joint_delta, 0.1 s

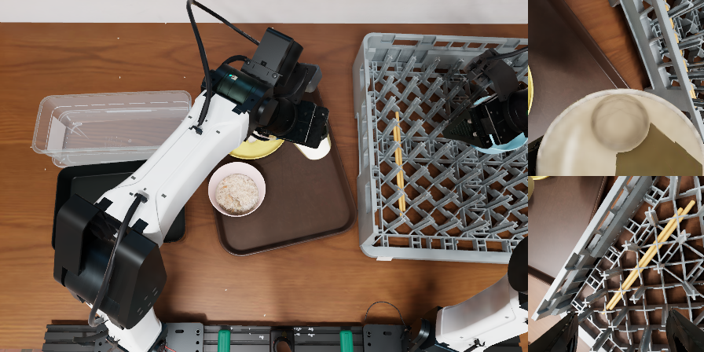R joints -19 107 106 -88 -29 -49, 353 -293 226, 18 44 -88, 54 -79 -29, 53. L joints -31 109 94 -49 22 -13, 372 -38 181, 19 -53 -82, -43 -80 42, 73. Camera 62 37 789, 34 0 -94, 1 -100 0

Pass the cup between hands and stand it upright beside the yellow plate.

R482507521533602431493 L452588619424369551460
